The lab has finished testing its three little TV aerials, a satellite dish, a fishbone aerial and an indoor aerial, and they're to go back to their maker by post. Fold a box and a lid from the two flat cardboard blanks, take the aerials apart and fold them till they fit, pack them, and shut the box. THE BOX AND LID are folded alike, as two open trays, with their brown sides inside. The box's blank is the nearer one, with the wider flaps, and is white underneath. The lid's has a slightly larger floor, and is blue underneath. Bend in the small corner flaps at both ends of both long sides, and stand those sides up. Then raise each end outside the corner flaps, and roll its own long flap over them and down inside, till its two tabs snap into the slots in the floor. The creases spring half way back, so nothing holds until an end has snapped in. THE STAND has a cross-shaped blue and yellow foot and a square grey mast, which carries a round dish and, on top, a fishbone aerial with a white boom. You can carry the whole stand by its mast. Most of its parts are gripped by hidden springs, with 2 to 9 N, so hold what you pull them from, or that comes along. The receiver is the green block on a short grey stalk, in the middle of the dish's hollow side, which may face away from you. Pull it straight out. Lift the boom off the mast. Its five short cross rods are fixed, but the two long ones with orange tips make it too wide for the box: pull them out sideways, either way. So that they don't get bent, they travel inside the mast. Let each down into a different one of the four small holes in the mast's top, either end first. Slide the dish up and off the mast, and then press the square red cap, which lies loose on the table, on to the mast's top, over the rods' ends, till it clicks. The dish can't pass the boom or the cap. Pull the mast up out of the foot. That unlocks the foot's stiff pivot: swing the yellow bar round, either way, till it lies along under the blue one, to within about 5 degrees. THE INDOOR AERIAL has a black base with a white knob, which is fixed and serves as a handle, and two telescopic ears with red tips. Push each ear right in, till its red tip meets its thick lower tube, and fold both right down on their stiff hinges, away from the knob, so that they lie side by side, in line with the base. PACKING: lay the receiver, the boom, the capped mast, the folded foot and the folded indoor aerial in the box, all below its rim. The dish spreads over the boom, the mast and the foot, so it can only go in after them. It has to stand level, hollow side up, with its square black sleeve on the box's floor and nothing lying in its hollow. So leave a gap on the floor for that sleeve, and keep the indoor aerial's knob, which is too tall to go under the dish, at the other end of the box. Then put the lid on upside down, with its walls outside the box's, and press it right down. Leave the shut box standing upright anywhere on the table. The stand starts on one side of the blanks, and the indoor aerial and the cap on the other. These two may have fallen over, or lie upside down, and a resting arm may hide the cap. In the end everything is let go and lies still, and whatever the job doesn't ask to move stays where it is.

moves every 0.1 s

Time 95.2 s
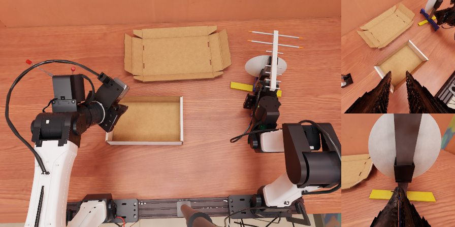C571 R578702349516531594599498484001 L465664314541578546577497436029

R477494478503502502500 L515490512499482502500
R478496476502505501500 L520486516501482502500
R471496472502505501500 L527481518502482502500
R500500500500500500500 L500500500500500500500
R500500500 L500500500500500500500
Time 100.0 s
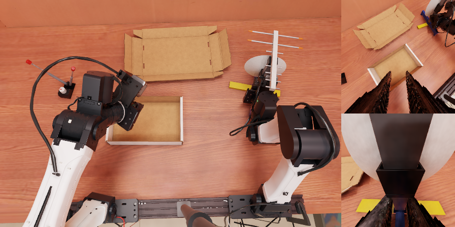C571 R582707357518529594598499481020 L475662315537580547581497441029

R499500499500500500481
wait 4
R497489499 L512495504500496500500
R496479498 L523491508500493501500
R485476489 L530488511500490501500
R475476482504501500490 L528489512500486501500
R477478485505501500490 L516493509500487500500
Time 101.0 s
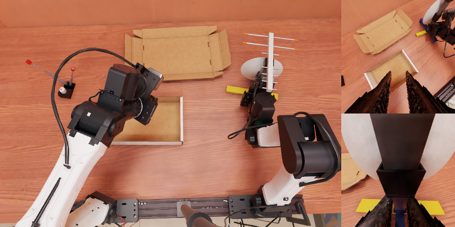C571 R577705352516534593599497484020 L486658318534580549584498445029

R477479484506502501490 L514494509500487501500
R478480481507505501490 L516493510500487501500
R479481483507505502490 L517494508499489501500
R478481482508505502490 L516495508499488501500
R477482480508506502490 L518493508499488502500
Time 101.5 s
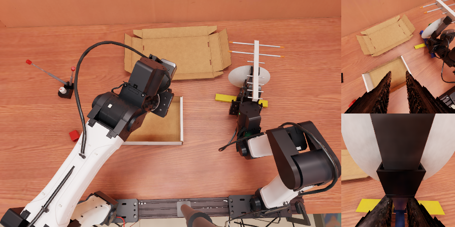C571 R565705344515535593599495486020 L494655322528580554590499456029

R480482482508506502490 L516494507500490501500
R479482482508507503490 L516494507500489501500
R479483480508508503490 L517493508500488502500
R482483482508508503490 L517494507500489502500
R482484481508509503490 L517495508500489502500
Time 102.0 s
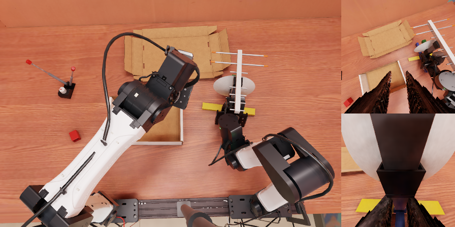C571 R553705335515534593599494487020 L504651325521580556594500465029

R480485480508510504490 L518494508500488502500
R483485482508509504490 L516494508500490501500
R489488488508509505490 L523499506500492501500
R493492492507508505490 L529503505500494501500
R492495493507507504490 L534505504500497502500
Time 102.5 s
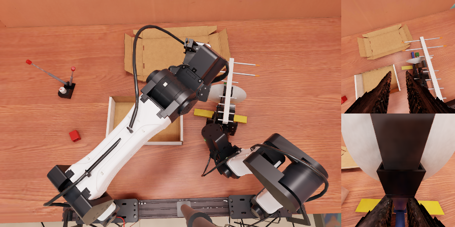C571 R545706329517532593599494484020 L514648328517580558596500472029

R496499497506507503490 L535508504500497502500
R499502500505506503490 L536507504500497502500
R500504501504504502490 L535506503500497502500
R500503500503503501490 L534507504500497502500
R500503499 L531506504500497502500
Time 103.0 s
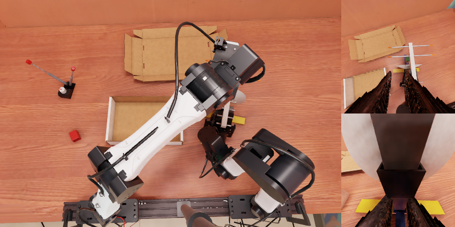C571 R545707329520528594598498479020 L532650331516580558596501473029

R499503499 L528506504
R499503499 L523506503
R500503499 L514506502
R499503499 L509509501
R499503499 L506511500
